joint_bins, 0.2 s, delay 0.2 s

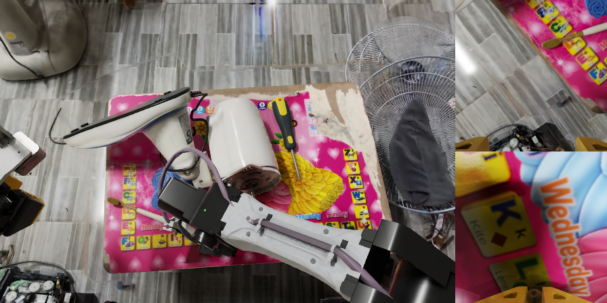R joints 59 110 72 -52 1 -15, 174 51 23, 0 -2 -100, 96 -27 1, 6. L joints 39 82 86 -91 20 78, 219 344 233, 25 -22 -94, -63 -77 1, 40. Camera 97 46 739, 33 -1 -94, -4 -100 0

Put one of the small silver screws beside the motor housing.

128 128 128 128 128 128 0 128 128 128 128 128 128 108
